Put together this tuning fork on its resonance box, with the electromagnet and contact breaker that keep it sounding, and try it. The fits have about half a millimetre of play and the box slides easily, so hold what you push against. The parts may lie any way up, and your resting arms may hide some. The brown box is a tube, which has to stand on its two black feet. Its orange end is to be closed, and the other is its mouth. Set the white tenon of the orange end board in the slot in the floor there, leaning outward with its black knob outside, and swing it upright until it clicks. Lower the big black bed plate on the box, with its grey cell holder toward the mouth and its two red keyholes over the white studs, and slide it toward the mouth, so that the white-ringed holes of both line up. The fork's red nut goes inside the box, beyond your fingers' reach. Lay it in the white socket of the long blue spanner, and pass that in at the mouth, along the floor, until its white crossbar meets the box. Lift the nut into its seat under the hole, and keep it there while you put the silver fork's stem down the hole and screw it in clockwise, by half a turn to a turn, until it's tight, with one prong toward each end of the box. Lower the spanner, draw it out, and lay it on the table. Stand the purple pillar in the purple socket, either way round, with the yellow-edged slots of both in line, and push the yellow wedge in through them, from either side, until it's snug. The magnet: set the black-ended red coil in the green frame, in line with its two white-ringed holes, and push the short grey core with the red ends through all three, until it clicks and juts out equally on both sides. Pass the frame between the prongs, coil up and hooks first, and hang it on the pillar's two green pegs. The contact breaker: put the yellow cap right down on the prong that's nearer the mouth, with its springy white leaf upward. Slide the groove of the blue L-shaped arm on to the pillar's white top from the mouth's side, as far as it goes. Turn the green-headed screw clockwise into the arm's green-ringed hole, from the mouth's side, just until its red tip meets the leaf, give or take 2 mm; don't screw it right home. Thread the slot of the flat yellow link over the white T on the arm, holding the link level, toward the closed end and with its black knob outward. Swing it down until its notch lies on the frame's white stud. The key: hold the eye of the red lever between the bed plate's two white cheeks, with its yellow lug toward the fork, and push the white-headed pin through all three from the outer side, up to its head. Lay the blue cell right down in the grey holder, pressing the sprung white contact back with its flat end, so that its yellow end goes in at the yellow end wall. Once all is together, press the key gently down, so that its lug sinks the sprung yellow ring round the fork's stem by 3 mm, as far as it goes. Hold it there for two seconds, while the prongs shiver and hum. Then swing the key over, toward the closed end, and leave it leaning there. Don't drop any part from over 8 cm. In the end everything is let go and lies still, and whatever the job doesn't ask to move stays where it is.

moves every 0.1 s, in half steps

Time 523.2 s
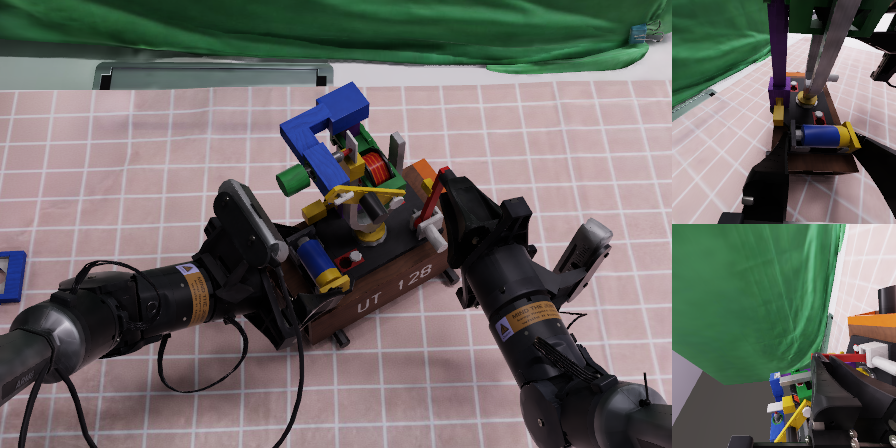C560 R527674358466508594483598486015 L494693348574550545552502414071

R516502505486512525500
R519504507482516529500
R514502503486512523500
R514504503484512521500
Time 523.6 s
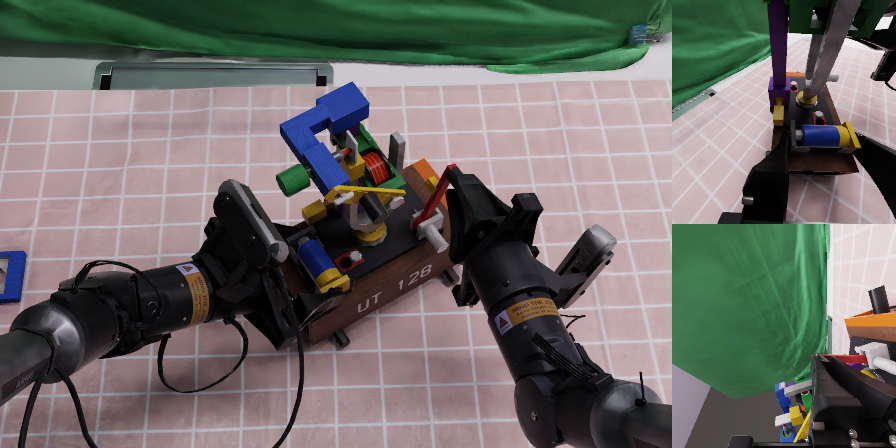C560 R529675359471510595473595482015 L494693348574550545552502414071

R516506505482512523500
R519506507478514526500
R514504503484510521500
R512506503483510519500
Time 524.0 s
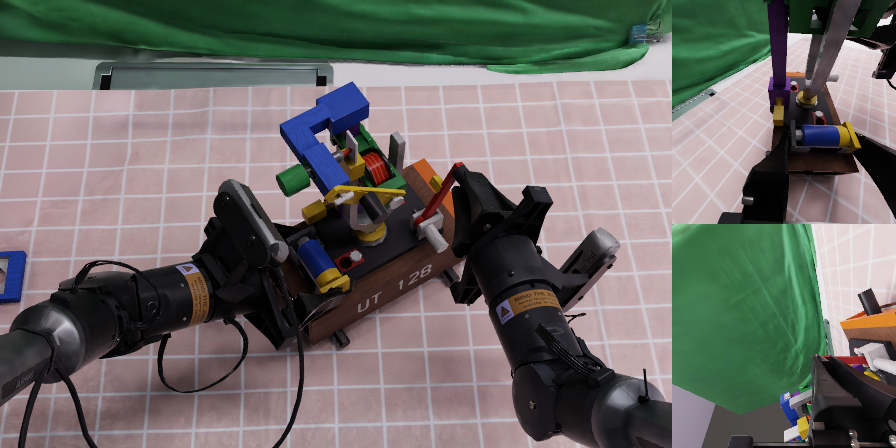C560 R531676361476516596463590476015 L494693348574550545552502414071

R514506503482510521500
R516508505478512524500
R514508503482510521500
R514508503482510521500
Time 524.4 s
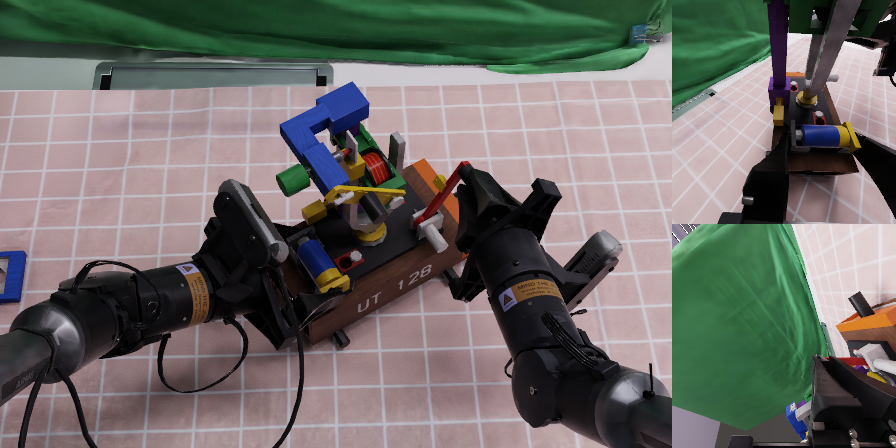C560 R533677362479523595454584470015 L494693348574550545552502414071

R516510503480510524500
R516512503478510526500
R514508501482508521500
R510506499487506515500
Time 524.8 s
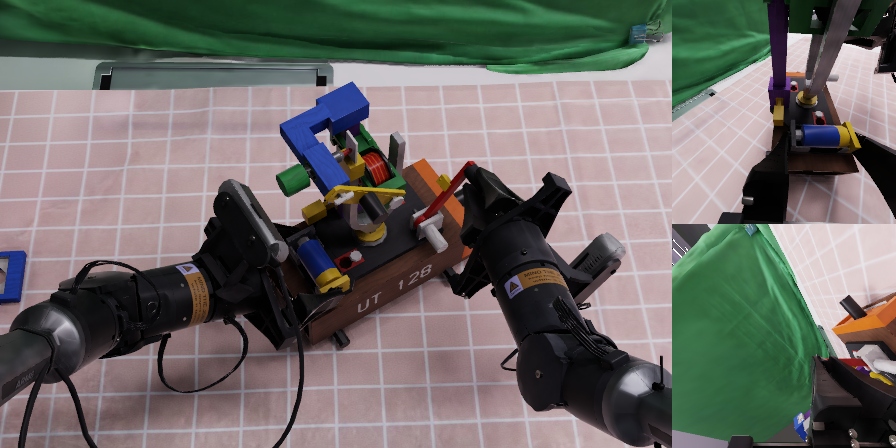C560 R534679363481530594446576465015 L494693348574550545552502414071

R506502498493504511500
R506500498497502508500
R504498496497502508500
R504498496496502506500
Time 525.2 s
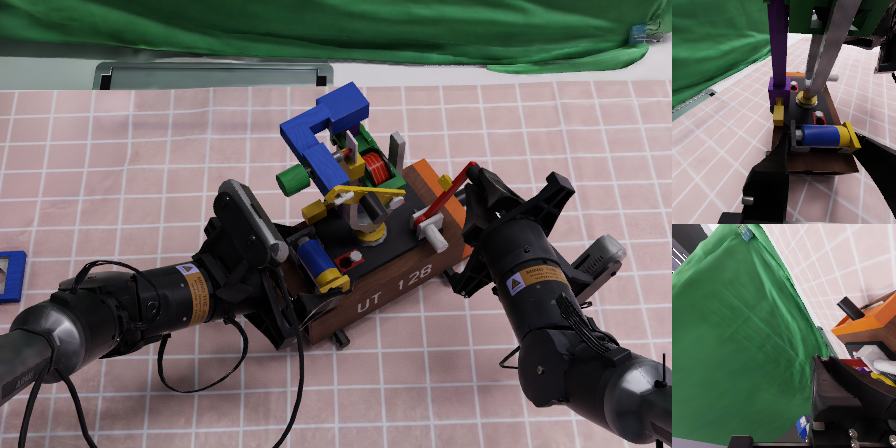C560 R535679363481531593443574464015 L494693348574550545552502414071

R502498496
R502498496
R502496498
R500496498
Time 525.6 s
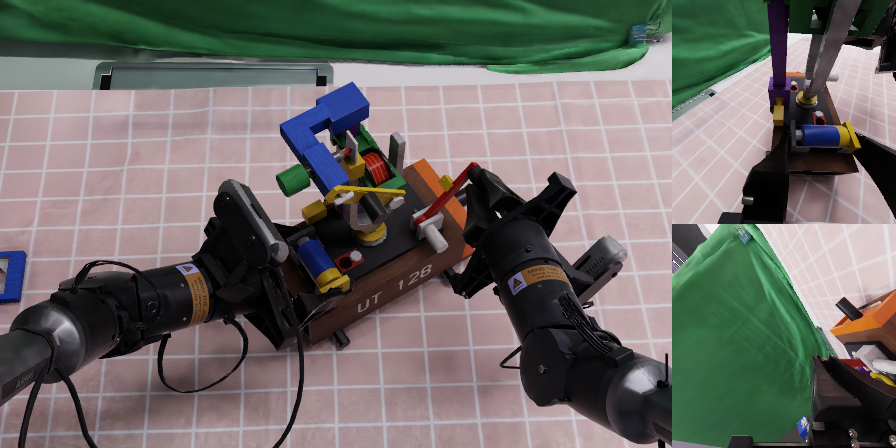C560 R535680363481532593443573463015 L494693348574550545551502414071

R500496498
R500496498
hold
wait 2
R502498500502500500514 L500500500500500500514
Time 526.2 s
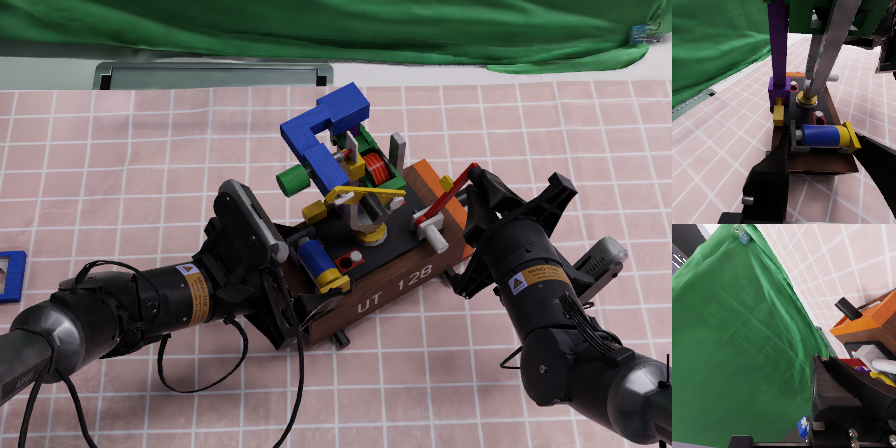C560 R535680362481532593443573463017 L494693348574549545551502414073

R502498500502500500513 L500500502500500500512
R500496502502500500507 L498500502500500500507
R498494502
R498494502
R500496502
R500496504
R500496502
R501494488 L490494495
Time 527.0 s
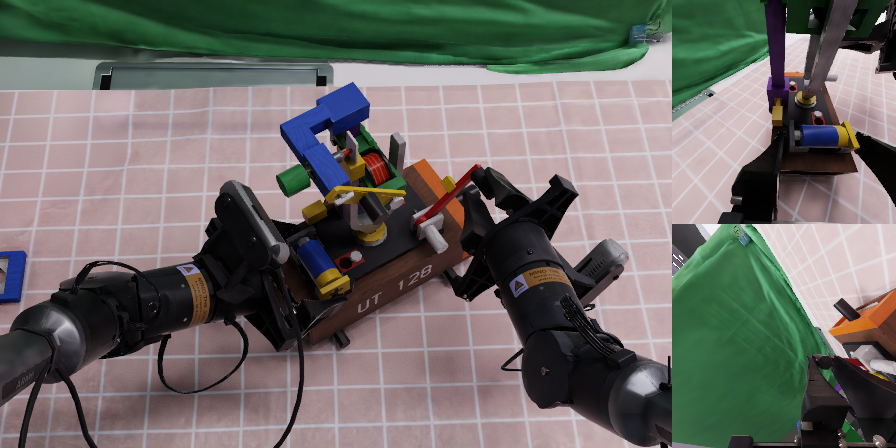C560 R535680362481532593442573463027 L494693348574550545551502414082

R502492476 L481486487
R505492466500500500500 L473482482
R507492461 L468480478
R509492465 L468484480
